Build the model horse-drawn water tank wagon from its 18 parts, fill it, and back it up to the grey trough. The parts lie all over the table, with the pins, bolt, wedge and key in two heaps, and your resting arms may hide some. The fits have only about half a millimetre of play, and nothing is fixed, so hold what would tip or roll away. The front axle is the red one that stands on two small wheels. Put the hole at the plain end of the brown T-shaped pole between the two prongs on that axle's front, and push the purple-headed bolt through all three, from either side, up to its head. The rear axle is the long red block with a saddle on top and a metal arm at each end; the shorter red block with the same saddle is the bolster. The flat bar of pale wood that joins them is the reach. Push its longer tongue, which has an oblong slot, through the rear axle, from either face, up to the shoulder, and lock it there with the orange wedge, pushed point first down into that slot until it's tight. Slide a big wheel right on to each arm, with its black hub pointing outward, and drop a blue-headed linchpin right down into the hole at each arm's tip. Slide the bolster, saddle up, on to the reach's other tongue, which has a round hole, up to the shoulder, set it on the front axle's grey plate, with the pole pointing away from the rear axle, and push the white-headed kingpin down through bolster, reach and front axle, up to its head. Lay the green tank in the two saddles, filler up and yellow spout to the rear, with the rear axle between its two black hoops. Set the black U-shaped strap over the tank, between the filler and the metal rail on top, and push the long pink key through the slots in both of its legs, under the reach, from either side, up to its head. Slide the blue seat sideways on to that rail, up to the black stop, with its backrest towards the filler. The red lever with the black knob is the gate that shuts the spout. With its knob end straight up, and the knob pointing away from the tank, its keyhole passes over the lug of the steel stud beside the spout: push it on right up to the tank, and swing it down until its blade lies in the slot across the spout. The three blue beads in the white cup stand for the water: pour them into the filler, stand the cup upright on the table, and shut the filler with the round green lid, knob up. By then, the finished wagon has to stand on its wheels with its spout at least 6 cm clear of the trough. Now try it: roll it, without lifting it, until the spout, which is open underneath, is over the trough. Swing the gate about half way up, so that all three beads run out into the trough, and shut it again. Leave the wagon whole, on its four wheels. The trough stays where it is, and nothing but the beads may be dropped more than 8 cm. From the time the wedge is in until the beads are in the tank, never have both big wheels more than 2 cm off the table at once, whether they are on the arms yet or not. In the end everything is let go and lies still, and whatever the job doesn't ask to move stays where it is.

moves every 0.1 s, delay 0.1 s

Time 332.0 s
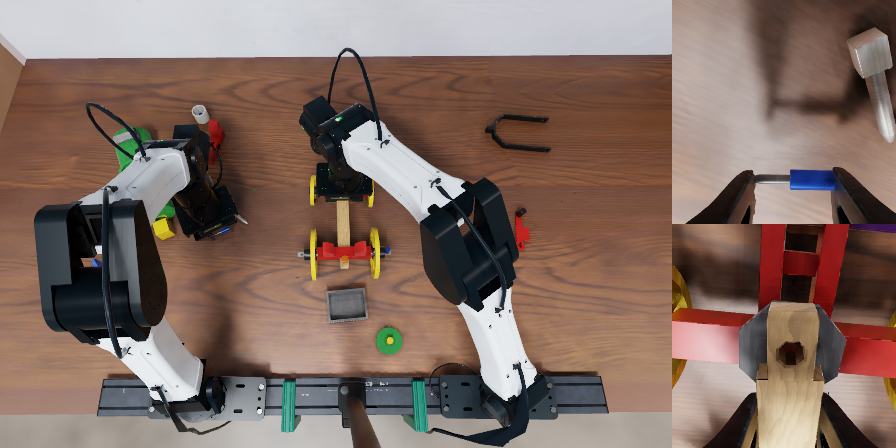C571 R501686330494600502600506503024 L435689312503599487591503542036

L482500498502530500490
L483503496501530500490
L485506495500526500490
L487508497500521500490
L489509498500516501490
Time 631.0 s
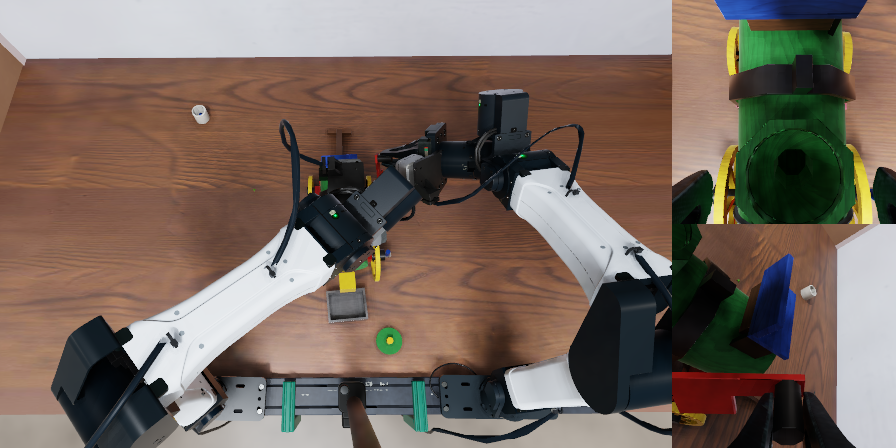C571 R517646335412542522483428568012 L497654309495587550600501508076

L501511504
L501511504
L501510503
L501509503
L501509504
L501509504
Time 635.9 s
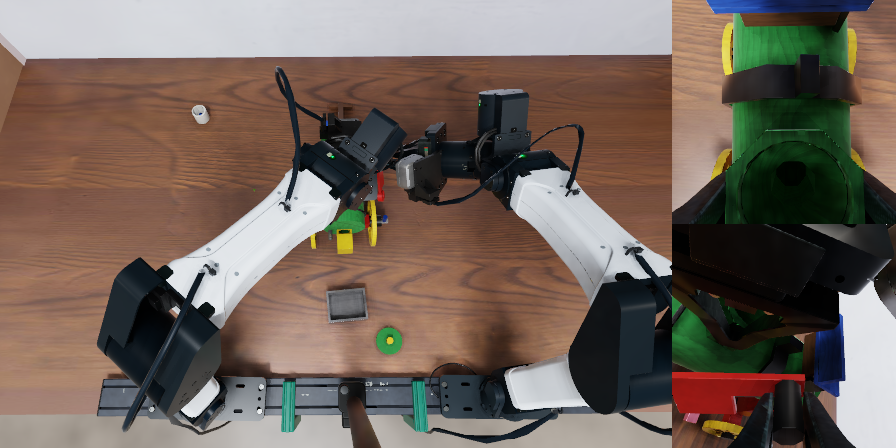C571 R517646335412542522483428568011 L497657329496587548600501506052

L501499522
L501499528500502499490
L501498531
L501499523
L502499520
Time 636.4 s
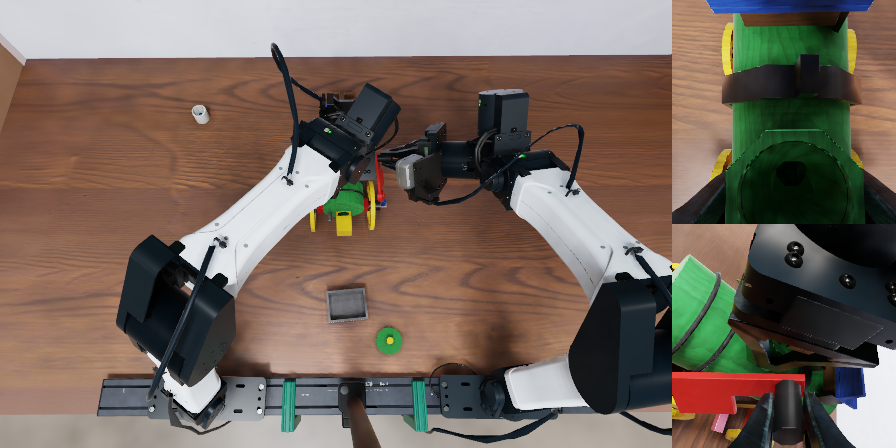C571 R517646335412542522483428568011 L497657338497587549600500505052

L502499518
L502499519
L501499516500502500490
L501499514
L501499513
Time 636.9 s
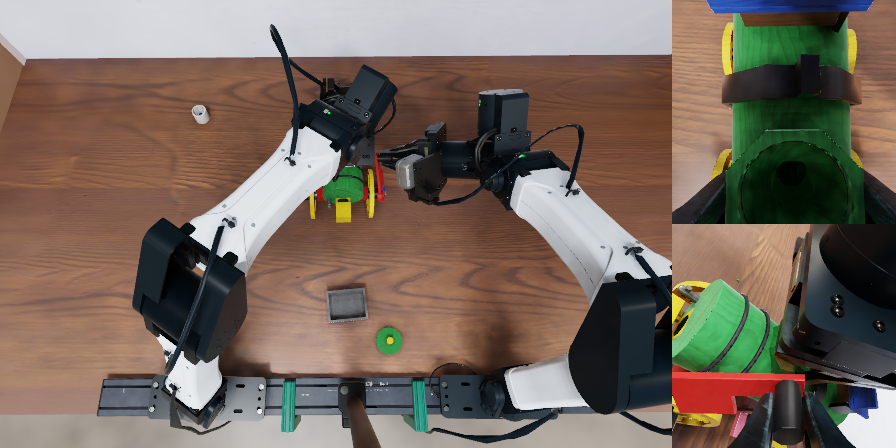C571 R517646335412542522483428568012 L497657345498587549600501504052

L501499512
L501499512
L501499510
L501499509
L501499508
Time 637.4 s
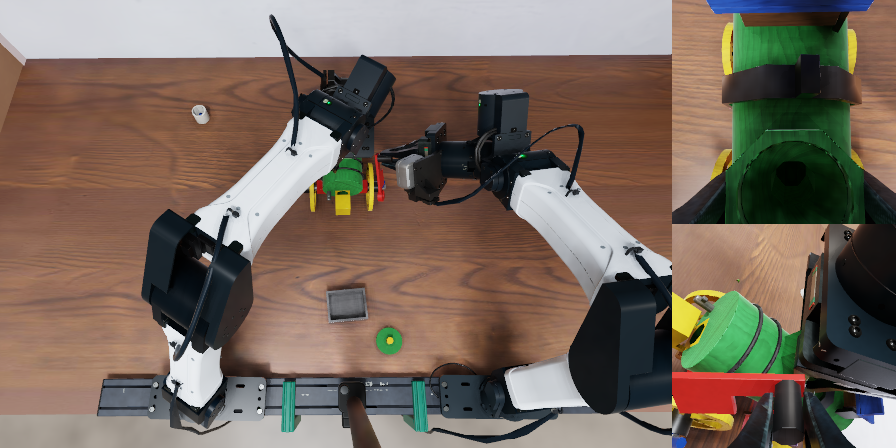C571 R517646335412542522483428568012 L497657349498587549600501503052

L501499506
L501499505
L501499504
L501499504
L501499503
L501499503
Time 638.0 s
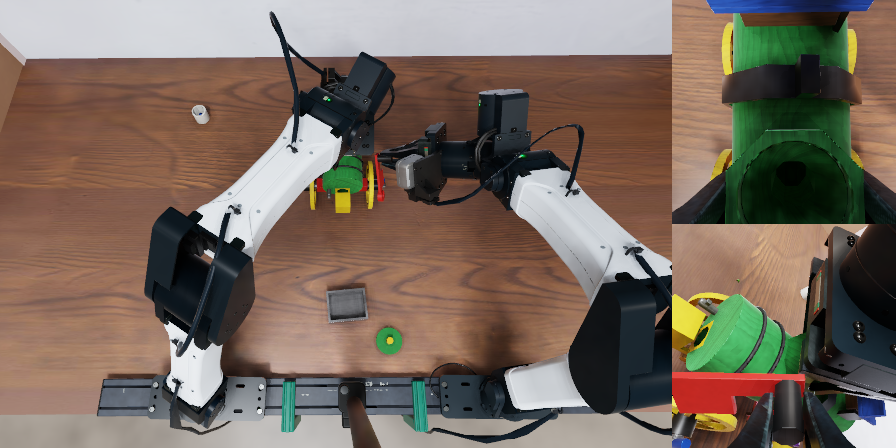C571 R517646335412542522483428568012 L497657350498587548600501503052

L501499502
L501499502
hold
hold
hold
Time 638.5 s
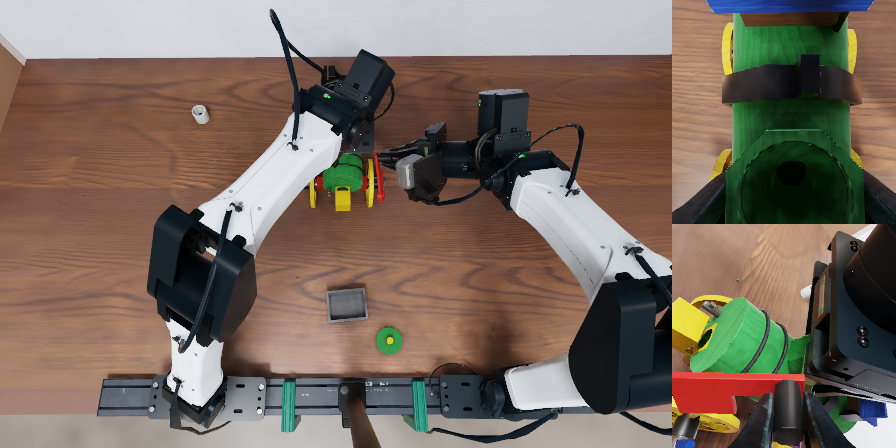C571 R517646335412542522483428568012 L497657350498587548600501503052

hold
R503491487504503495490
R506483473508506489490
R506480468512508484490
R505483475516510482490
R504495484515513481490
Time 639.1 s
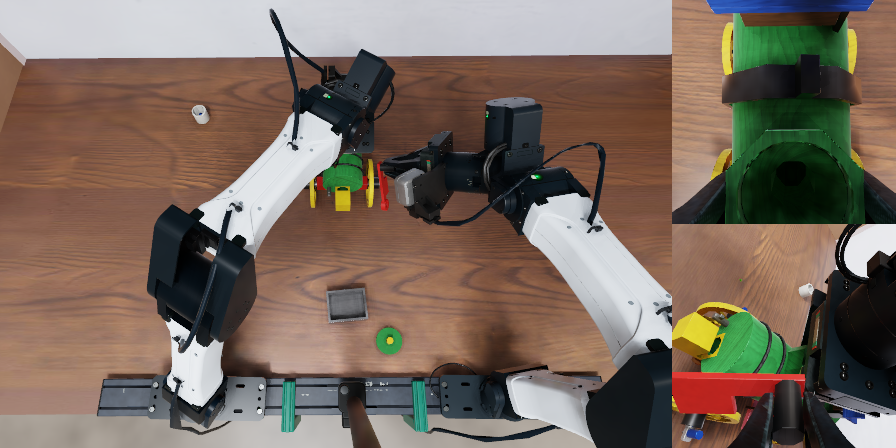C571 R517637325417547531478422559011 L497657350498587548600501503052

R505504489514516480490
R504503495515518482490
R505499499516520484490
R505498502516522486490
R505498504516523488490
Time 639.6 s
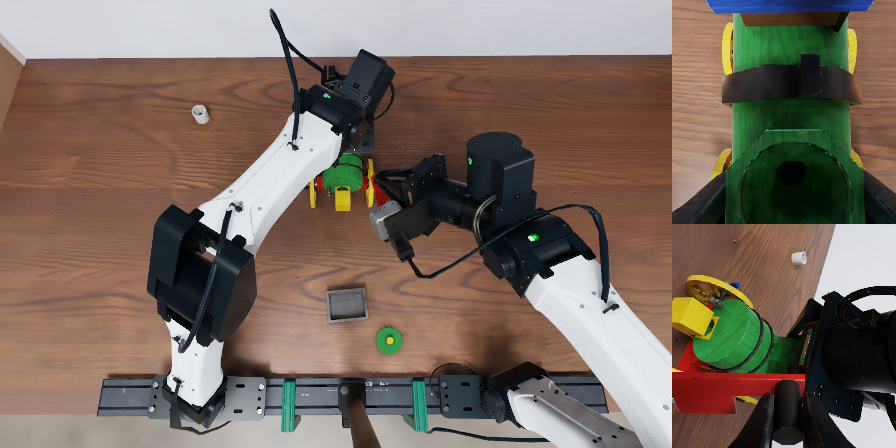C571 R514634318433552553469415544011 L497657350498587548600501503052

R504498505516525490490
R505499506516526492490
R505500506516528494490
R506500507516529496490
R505503506516530498490
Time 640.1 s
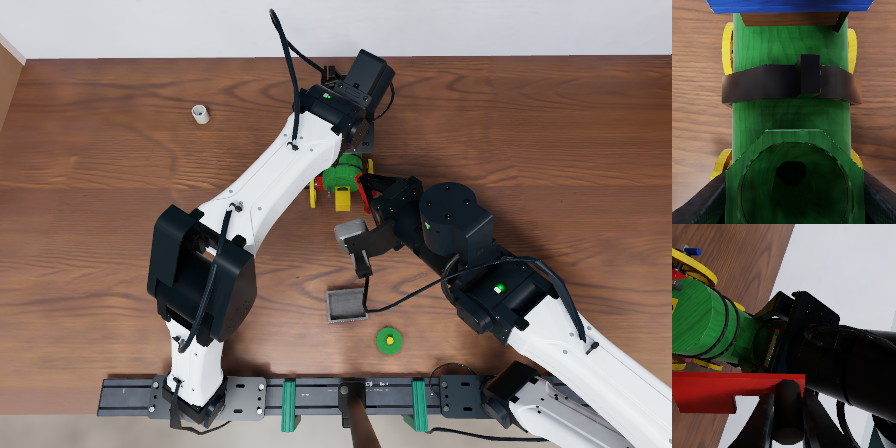C571 R507630316448539576471408527011 L497657350498587548600501503052

R505507506515531499490
R504518505512531499490
R505523504511532500490
R504527503511532502490
R503531501510531504490
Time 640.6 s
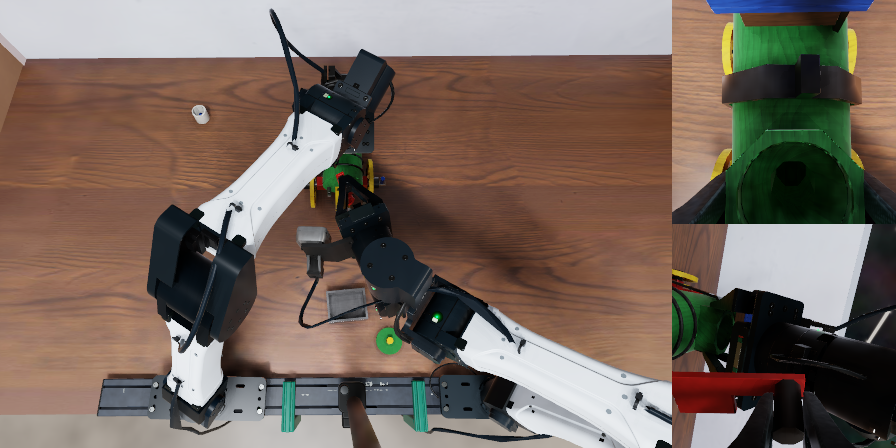C571 R500630315470516594485402512012 L497657350498587548600501503052

R505535500507529503490
R506536499504526502490
R507532499503522502490
R505526500502519502490
R502521501502516503490
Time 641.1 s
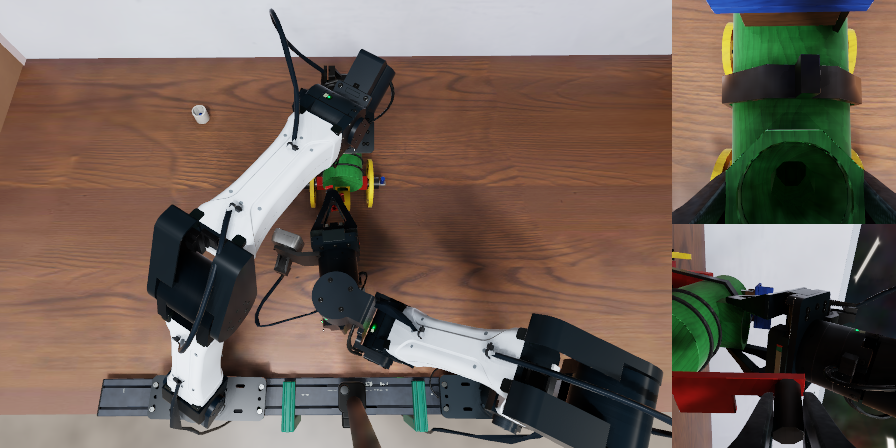C571 R497642314492507599492400506011 L497657350498587548600501503052

R498516502502514504490
R497513503502511504490
R498512503502509504490
R498509503501508503490
R497509503501507502490
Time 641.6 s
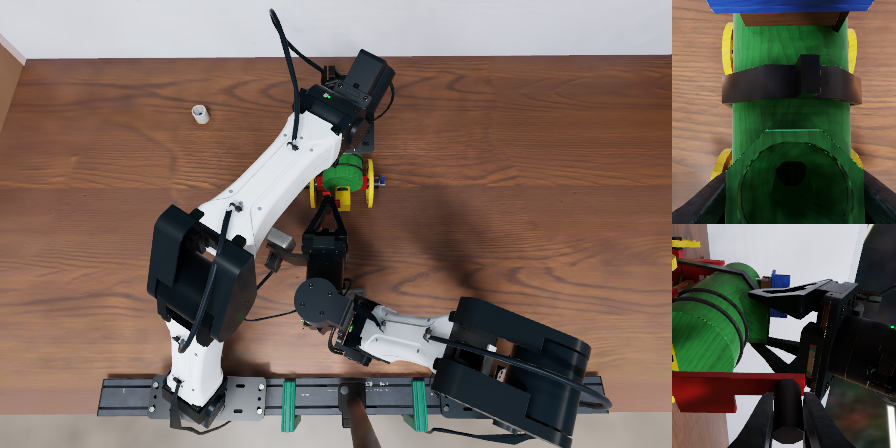C571 R495648315502504600497400504011 L497657350498587548600501503052

R497507503501506502490
R497509503501505501490
R497509503500505501490
R497509503500505501490
R497508502500505501490
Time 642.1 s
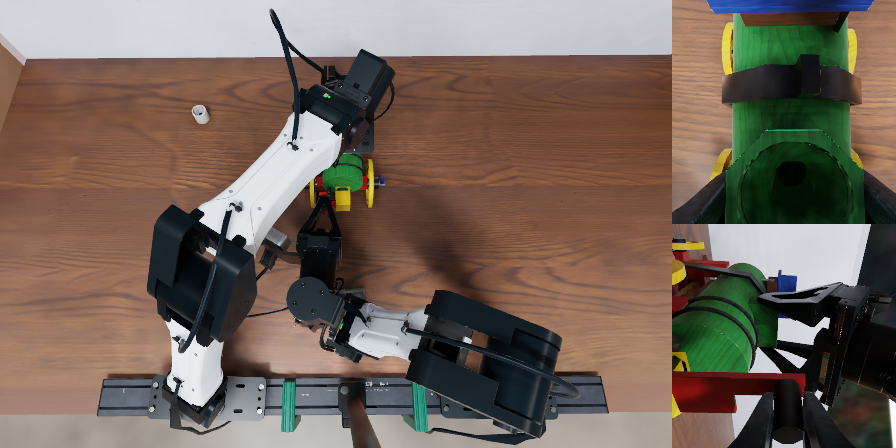C571 R493650316504503600499400503012 L497657350498587548600501503052

R498509502500505501490
R500507502501504501490
R501505503501504502490
R502504503500504500490
R502504503500504499490
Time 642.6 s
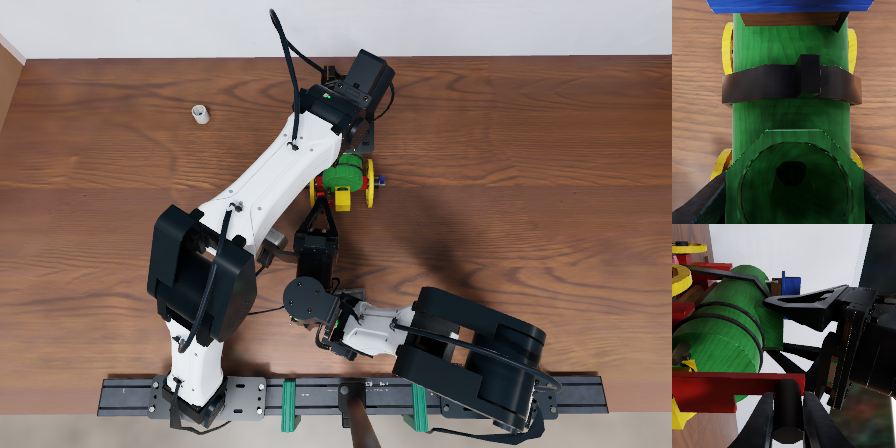C571 R492652316505503600500400503011 L497657350498588548600501503052

R502503504500504499490
R503503504500504499490
R503503504500504499490
R502503503500504499490
R502503503500503500490
R503503504500503500490
R503504505500503500490
R504503505500503500490
R504502506500503500490
R504501507500503500490
R504501507
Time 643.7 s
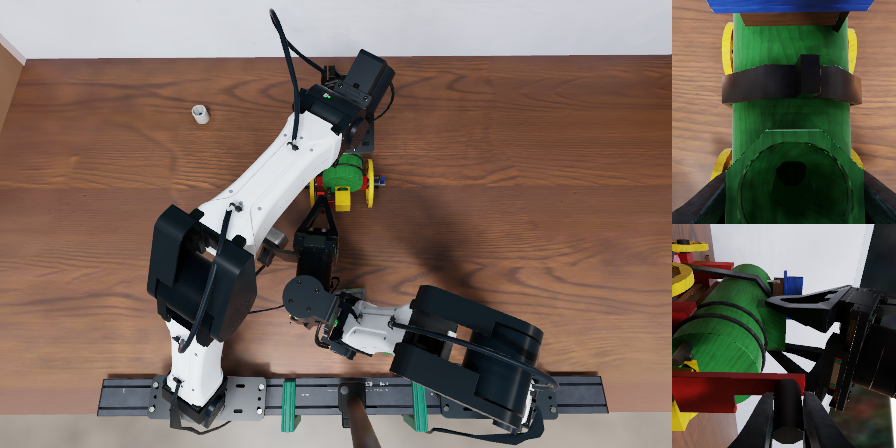C571 R493652317506503600500400503012 L497657350498588548600501503052

R504501508
R504502508
R503502508
R503502507
R502502507
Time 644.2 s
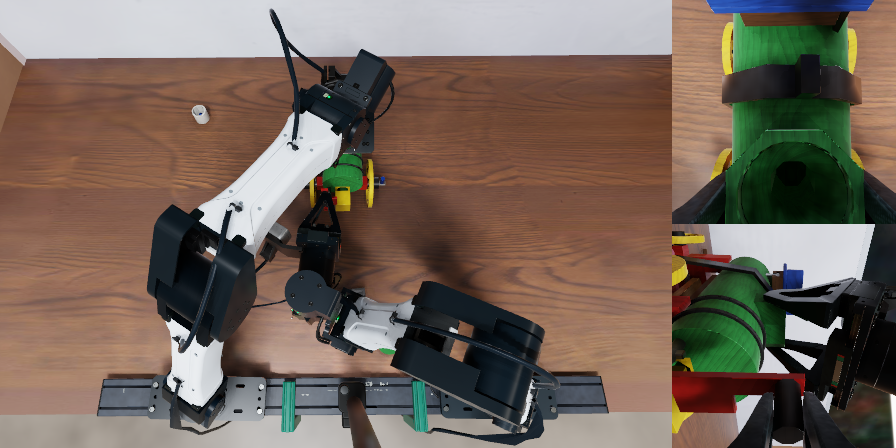C571 R494652319508503600500400503012 L497657350498588548600501503052

R501502506
R501502506
R500502505
R500502505
R499502504
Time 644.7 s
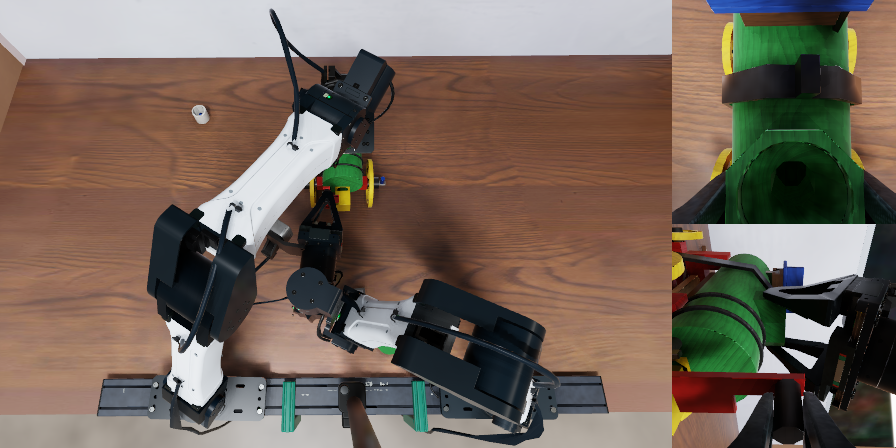C571 R495652320509503600500400503011 L497657350498588548600501503052

R499502504
R500502503
R500501502
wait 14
R501500502502500500490
R503499505504500501490
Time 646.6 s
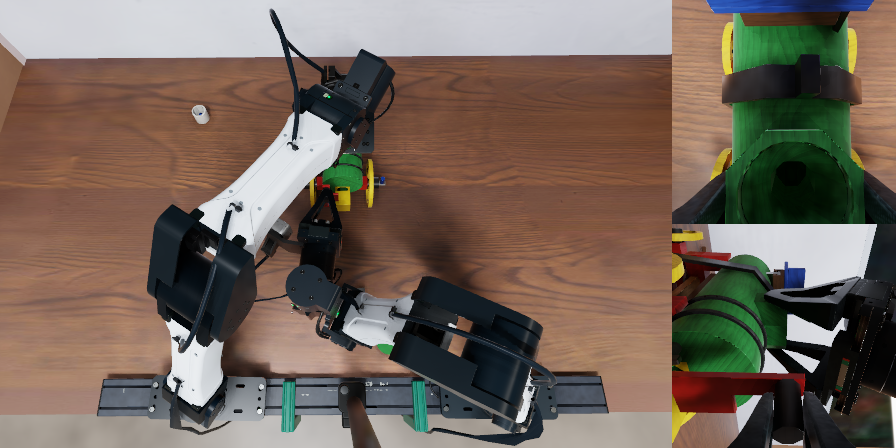C571 R495652320509502600501400502012 L497657350498588548600501503052

R503500505
R502502504
R501500502501500498490
hold
hold
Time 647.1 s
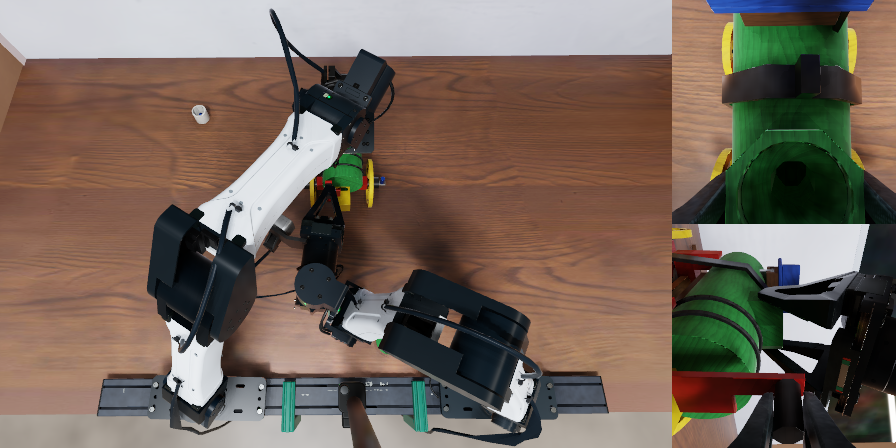C571 R496652322510499600501400499011 L497657350498588548600501503052

hold
hold
hold
hold
hold
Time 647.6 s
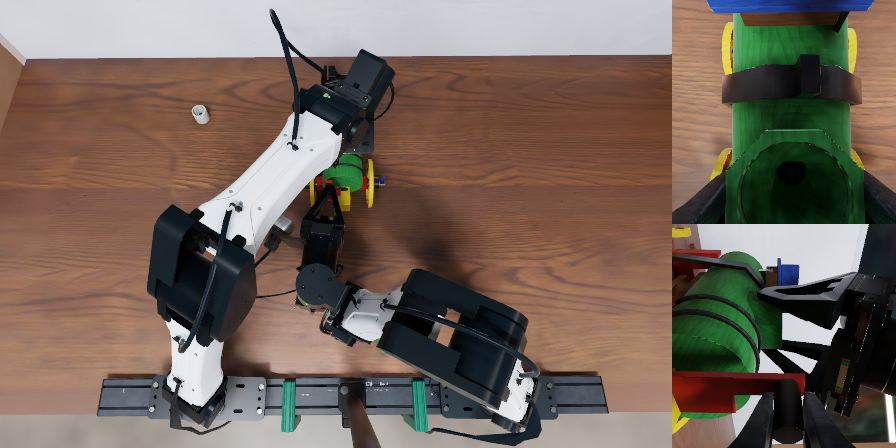C571 R496652322510499600501400499011 L497657350498588548600501503052

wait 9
R500500501499500500490
R500500502498500500490
R500500502497500501490
R502497502497500502490
R502491502499500505490
R502491501499500505490
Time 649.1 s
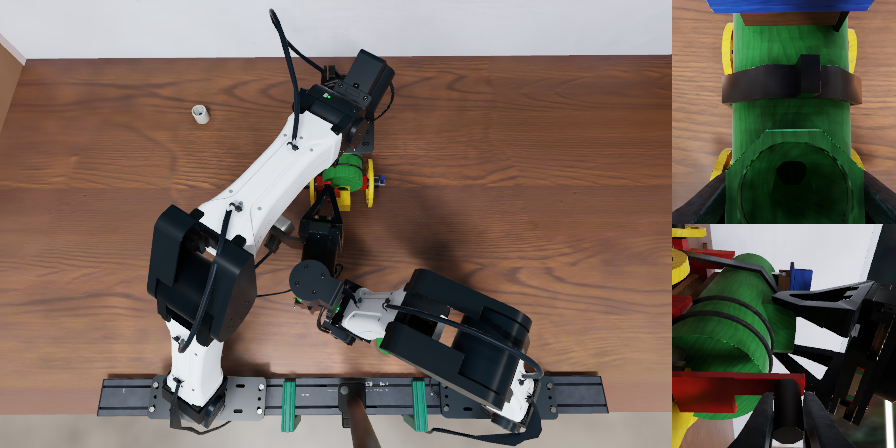C571 R495654323509503600497400503012 L497657350498588548600501503052

R502492501500501505490
R502492500500501505490
R502492500501500504490
R501492500501500503490
R501493500
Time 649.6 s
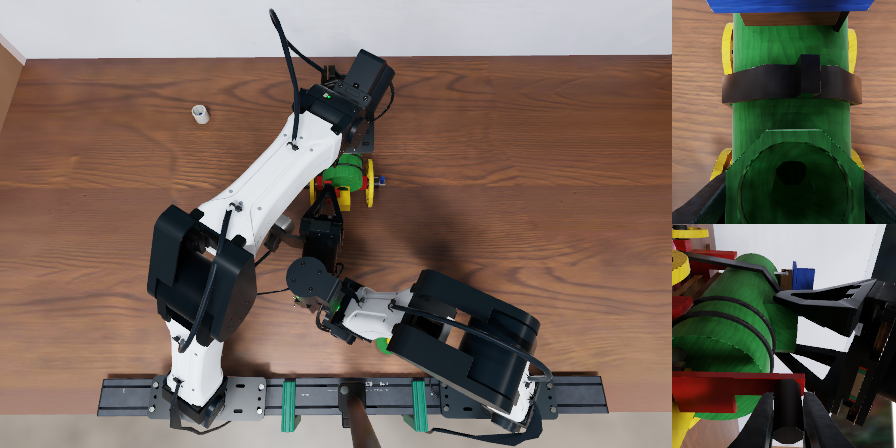C571 R495654323509504599499400504011 L497657350498588548600501503052

R501493500
R501493500
R501495501
R501498501
R500502501
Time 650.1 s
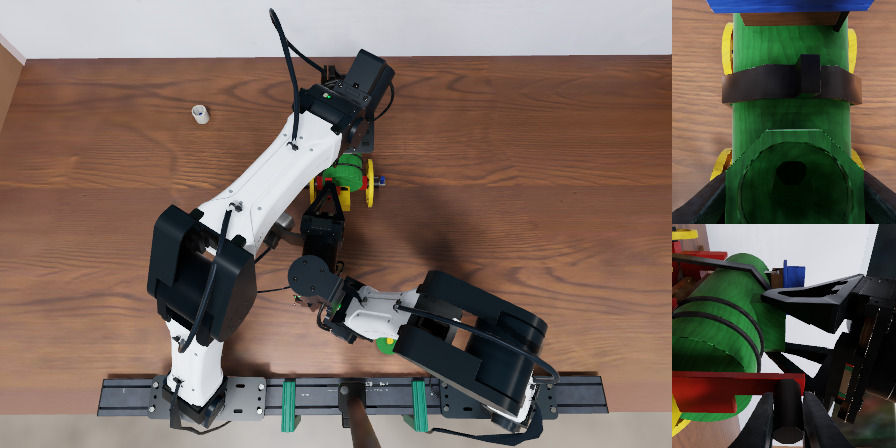C571 R496652323509503600502400503011 L497657350498588548600501503052

R500502502
R500502503
R500502503
R500502503
R500502503
R500502503
R500502502
R500502502
R500502502
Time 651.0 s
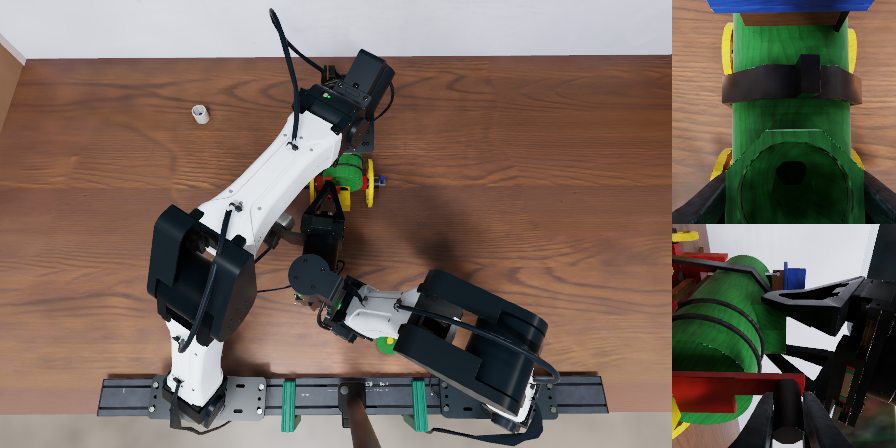C571 R496652324509503600501400503011 L497657350498588548600501503052

R500501502
hold
hold
hold
hold
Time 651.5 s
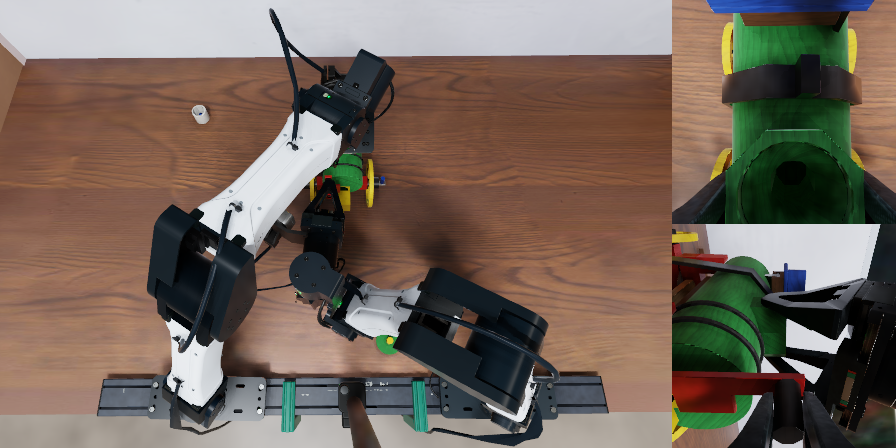C571 R495652325508503600501400503011 L497657350498588548600501503052

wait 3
R500501501
R500501503
R500501505
R500501505
R500501506
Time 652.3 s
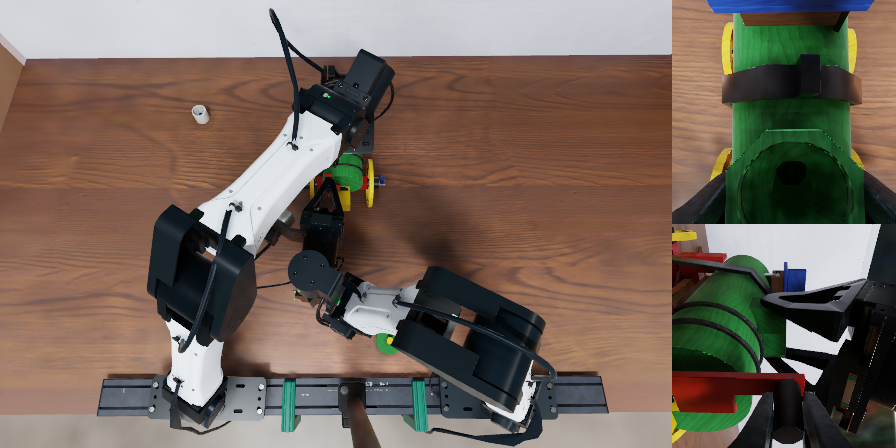C571 R495652325509503600501400503011 L497657350498588548600501503052

R501501506500500500490
R501501506
R501501506
R501501505
R501501504
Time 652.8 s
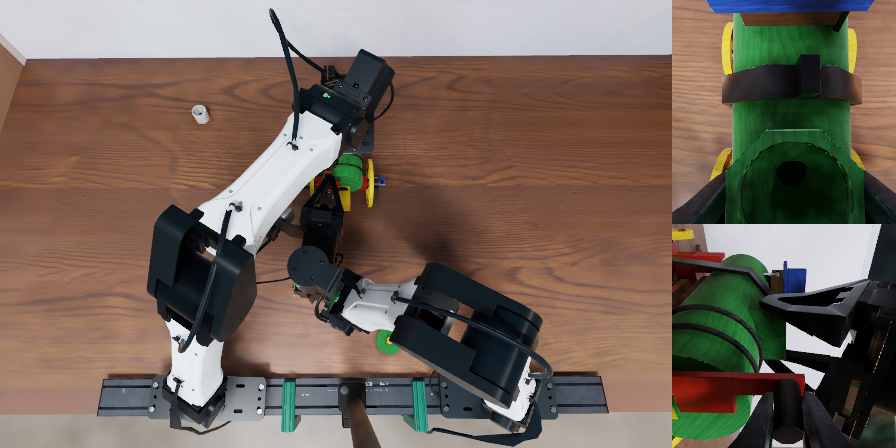C571 R496652327510503599501400503011 L497657350498588548600501503052

R501501503
R501501503
R501501502
R501501502
R501501502
R501501502
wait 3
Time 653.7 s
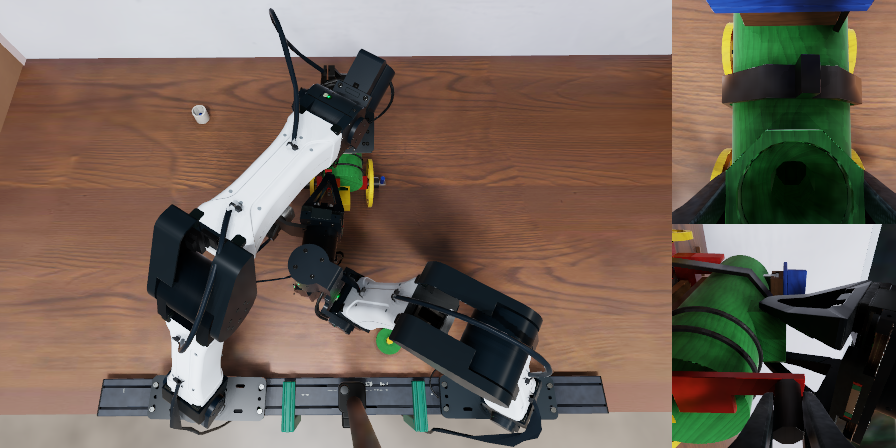C571 R496652327510503599501400503011 L497657350498587548600501503052

R505501501500500508490
R510502500500500516490
R514503500500499523490
R517504498500499528490
R519505498500499530490
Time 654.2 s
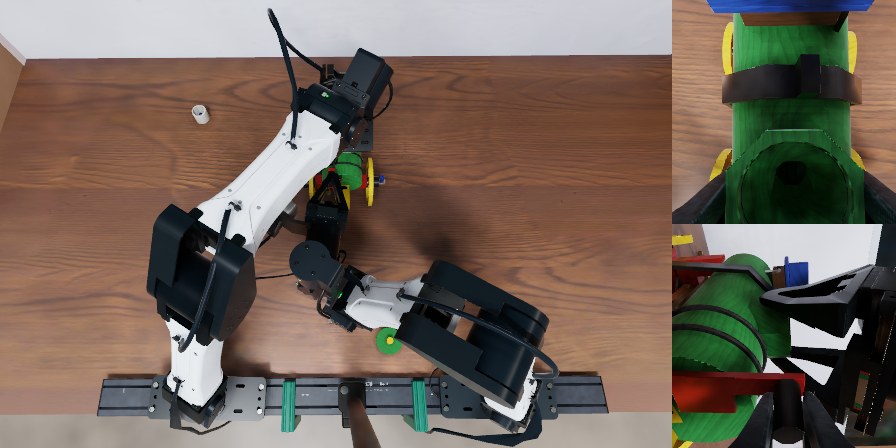C571 R498653328509505599516401503011 L496657351498587549600501503052

R519507498500499531490
R519508497501499531490
R518509497500500531490
R518511497500500530490
R517511497500500531490
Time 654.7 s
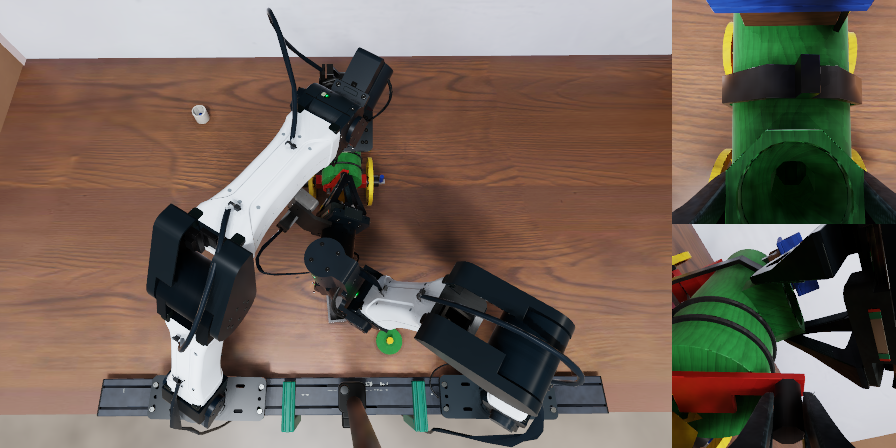C571 R504655328507508599549413503011 L496657351498587549600501503052

R516513497500499531490
R516514497500499531490
R515515497499499530490
R514515497499500530490
R513516497499500529490
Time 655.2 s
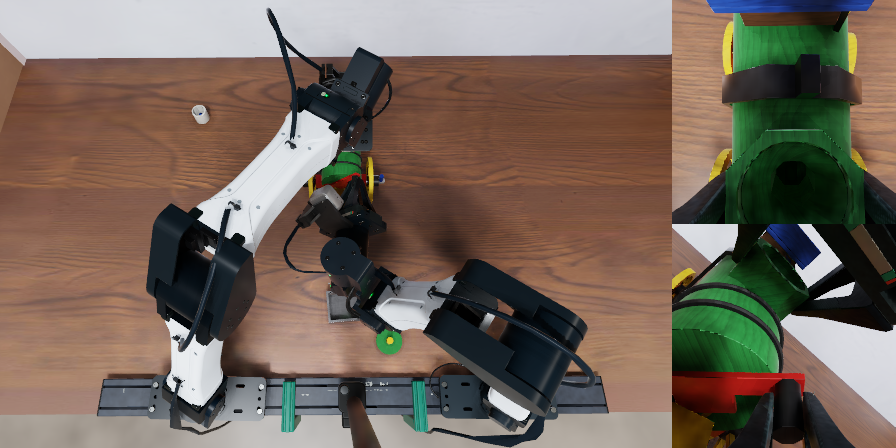C571 R508660329503510599576436504011 L496657351498587549600501503052

R512517496499500529490
R511518496499500529490
R509519496499500530490
R508520496499500530490
R506519495499501528490
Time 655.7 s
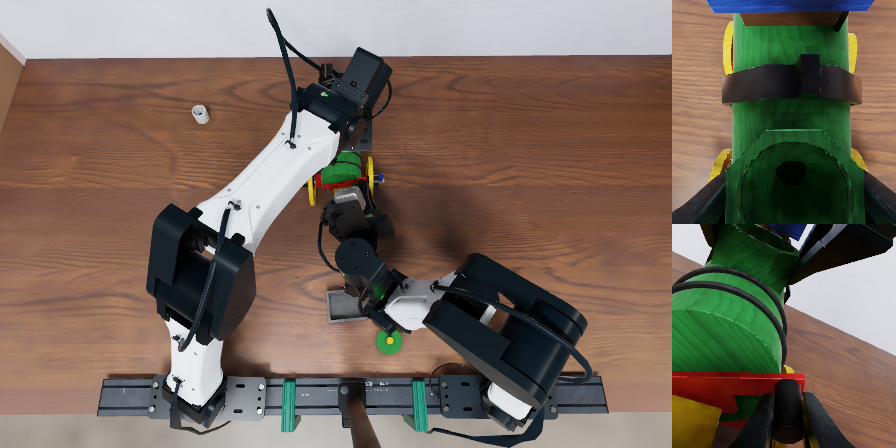C571 R511666329498511599594465505011 L496657351498587549600501503052

R505515495499501521490
R505513495499501518490
R505513496499501517490
R504511496500501514490
R504510495500501513490
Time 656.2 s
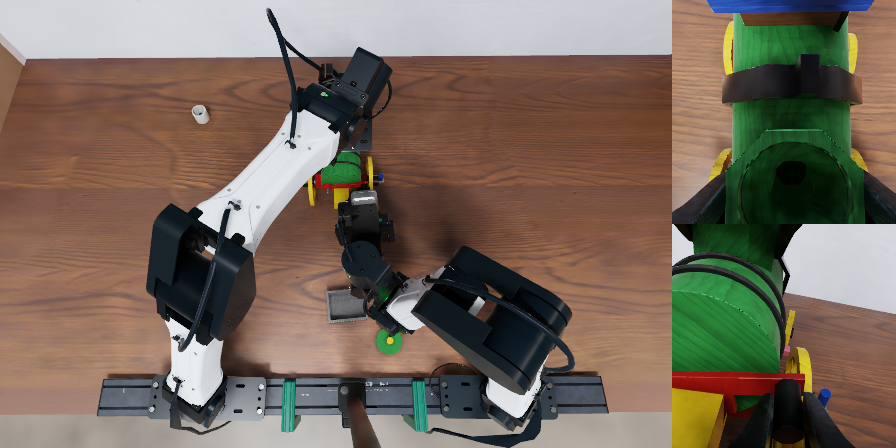C571 R511670329496511599599487505011 L496657351497587549600501504052

R504509495499501512490
R504509495499501511490
R504509495499501511490
R504508495500501509490
R504507495500501508490
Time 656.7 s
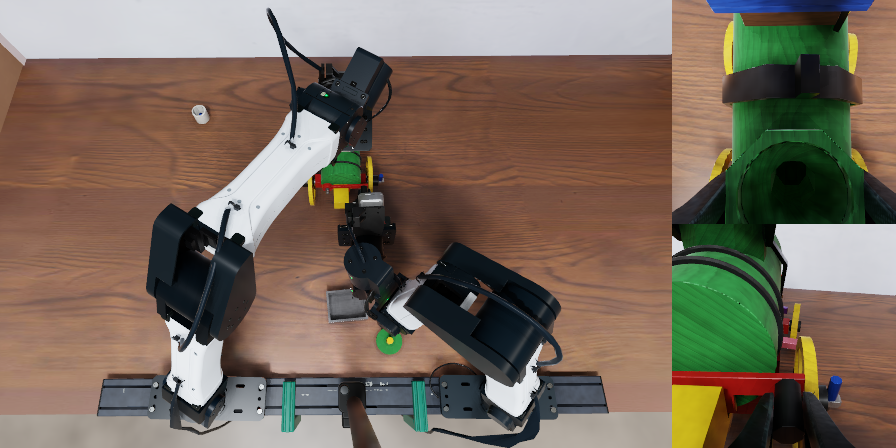C571 R511672329495511599600499505011 L496657351497587549600501504052

R504506495499501505490
R504504495499501503490
R504504495499501503490
R504504495499501503490
R504504495499501503490
R504504495499501503490
R504504496499501503490
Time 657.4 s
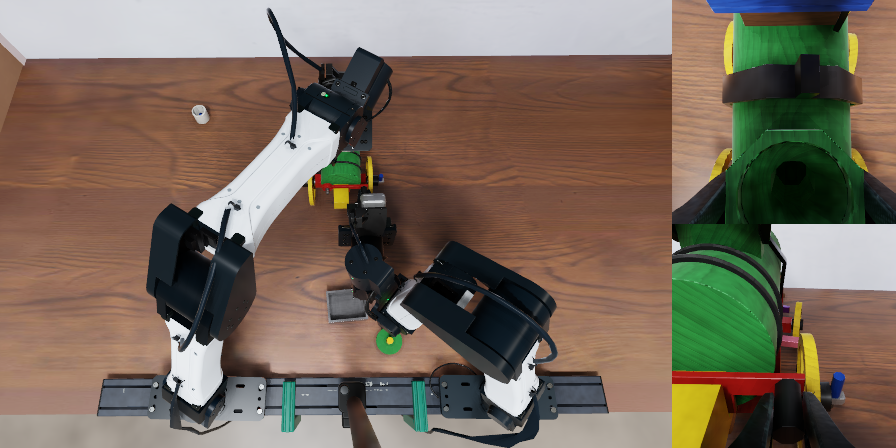C571 R511672329495510599600501505011 L496657351497587549600501504052

R504504495
R504504495
R504504496
R503504496
R502504497
R502504497
R502504497
R502504497
R502504497
R502504497
R502504497
R502504497
R502504497
R502504497
R502504497499500501520 L500500500500500499529
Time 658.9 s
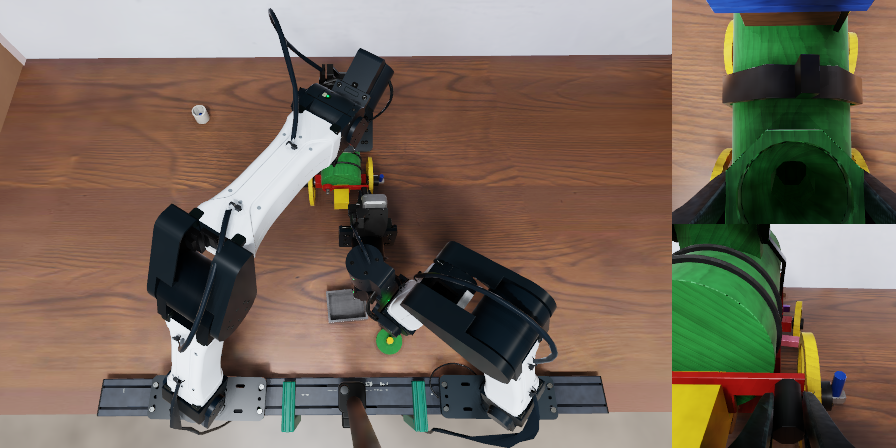C571 R511673329494510599600503505011 L496657351497587549600502504052

R502503497499500501520 L500500500500500499529
R502504496499500500515 L499499501501500500519
R499503496 L495498504503499503500
R498501496500499497500 L494498504503499504500
R497501497500499497500 L493499504503499504500
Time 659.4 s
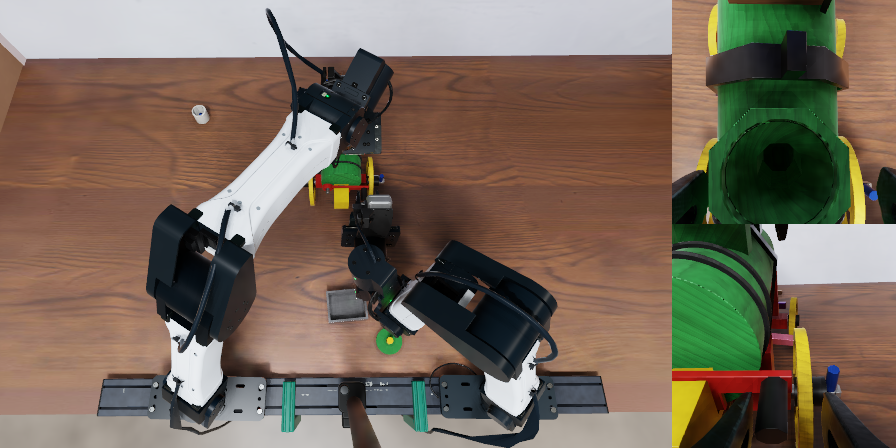C571 R513673329496511599600507504030 L498657349501589546600497503080

R498500498 L494500504502500503500
R498500498 L496500503501500503500
R498500499 L497502500
L499502500
R499498495 L501497498
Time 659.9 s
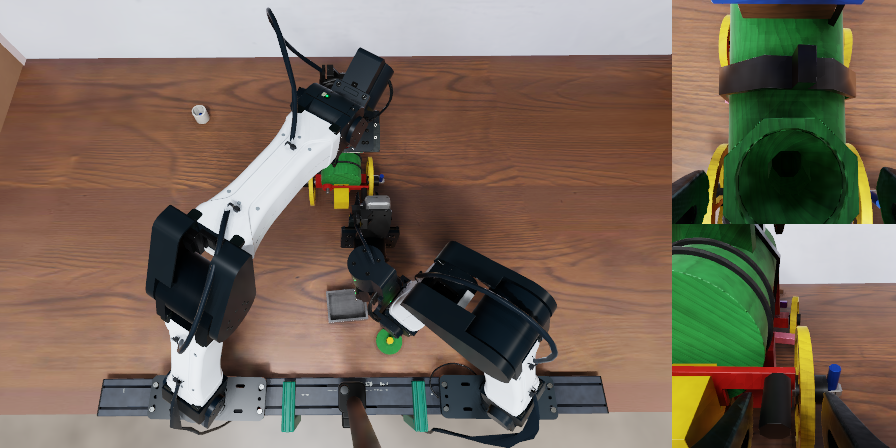C571 R512673328495511599600505504030 L496657350498587549600500503080

R498496491501500499500 L503491495
R500494483 L500479498500500500500
R503491478500501500500 L499466503503499499500
R508487481498501500500 L496459516506499497500
R511483488497502500500 L490459525507498497500
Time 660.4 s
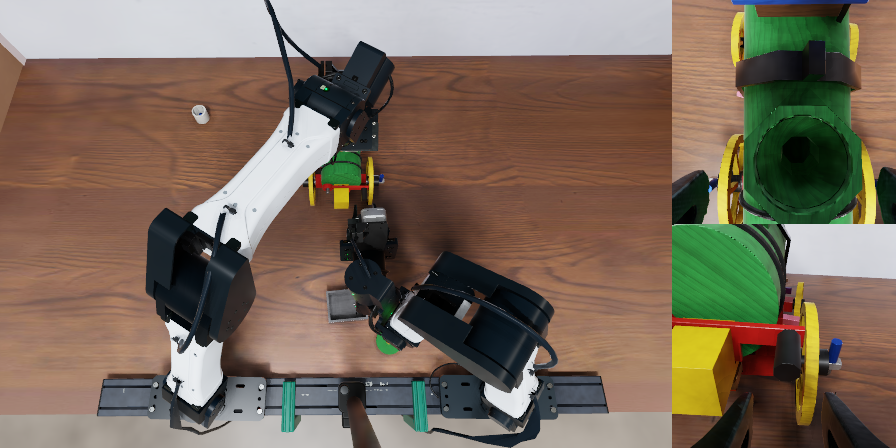C571 R512675321493515599600497508030 L496651349497588548600502503080

R511483495498502503500 L489468525506498497500
R509487495494499503500 L481482530506497498500
R508491494490496501500 L477496533504497499500
R504489495491495504500 L480501531503498499500
R499489490490492506500 L481504532503498499500
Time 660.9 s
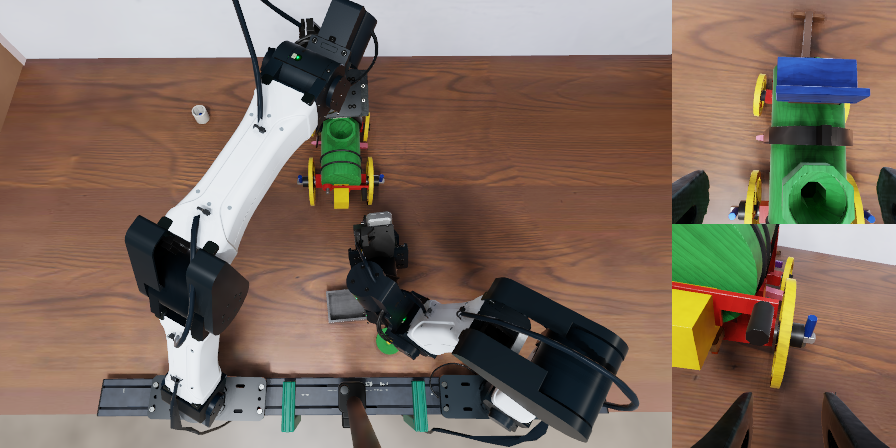C571 R516674317493527596599490510030 L489638358498582557600498507080

R498496481486489504500 L481508531503499499500
R496497472484487504500 L479511532503499498500
R493497468483486505500 L476513531503499498500
R491500463483486505500 L476517528502499499500
R490502459483486506500 L476523524501499500500
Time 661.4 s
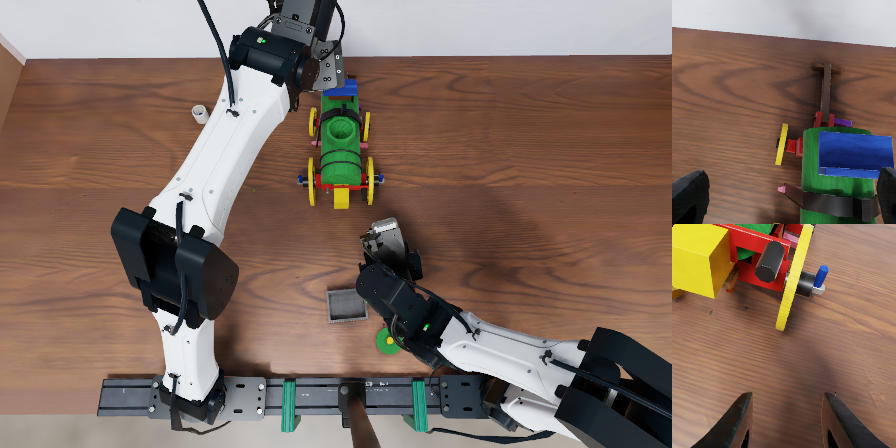C571 R519676305483551584595487528030 L479633371497574567599494511080

R491500470488490507500 L484529515
R493500470489490506500 L483531513497500501500
R496503464487490503500 L481528515499500500500
R497502467488491503500 L482527513
R497501467489491504500 L479526512498500500500
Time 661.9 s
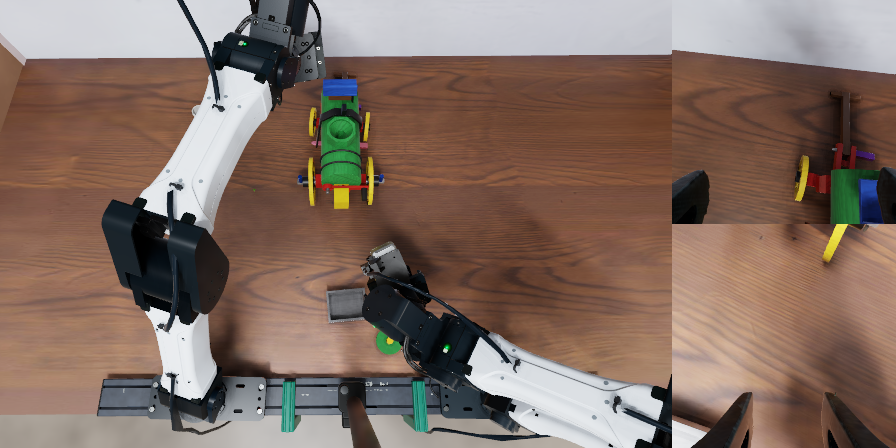C571 R519678292473565571590491542030 L472637376494571570599495513080

R500503463487490503500 L479524513500500499500
R501503465488491502500 L481524510499500499500
R501503464488491502500 L477525509500500500500
R504505461487490501500 L475522511502499500500
R504504464488491501500 L476522508501500500500
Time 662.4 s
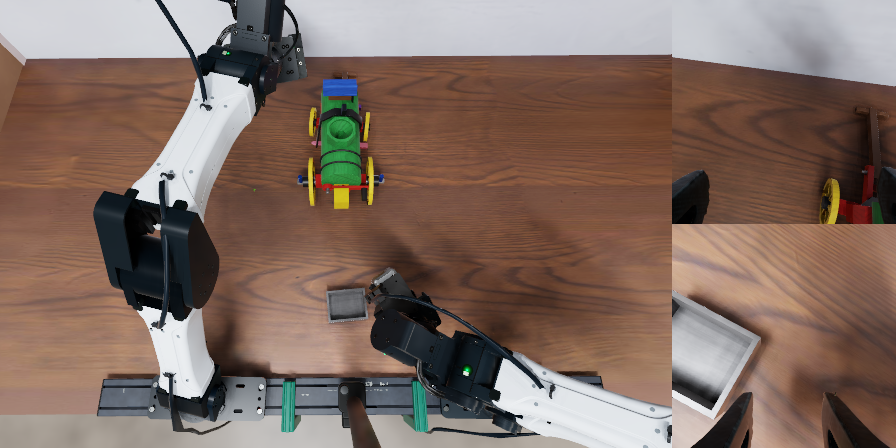C571 R522681276467577554582494557030 L462644381492567574599495516080

R504503466489492501500 L471521507502499500500
R506504465489491500500 L468522508504499500500
R506503469490492501500 L469521506503499500500
R504502476492495502500 L467521504504499501500
R502501482493496502500 L467522503505500501500
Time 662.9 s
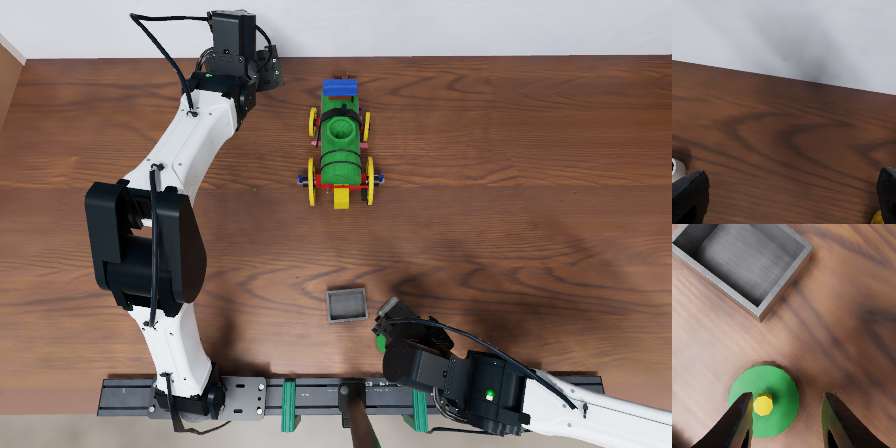C571 R525682264464584540573499569030 L450651385487561578598496520080

R503501485494497501500 L465526501504500501500
R502501490495499501500 L476519499
R501500493497500501500 L477520499502500501500
R500500496497501502500 L476524500504500501500
R501499497498502502500 L469533498503499502500
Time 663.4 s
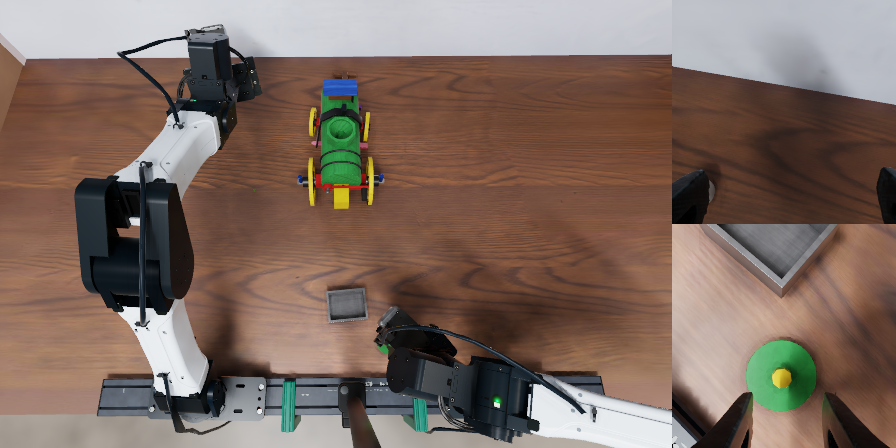C571 R525683261463586536570500571030 L438658386483553583597496522080

R501499498498502502500 L474530496
R501499498498502502500 L476536496499500501500
L477543496500500501500
L472553494500500502500
L477554493496500501500
